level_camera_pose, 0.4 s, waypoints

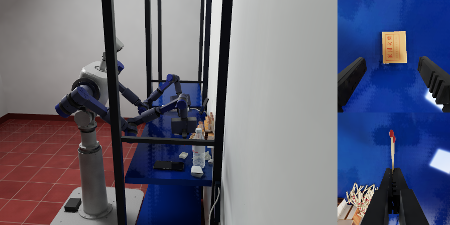R 95 775 1631, 5 99 14, -100 5 0, 1. L 107 781 2090, 17 86 -48, -94 0 -34, 55. Camera 836, 0 34 94, 100 0 0
R524694658505599514400505500001 L527695772517586452406500466055

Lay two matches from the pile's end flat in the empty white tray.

R521695641504598517403500524000
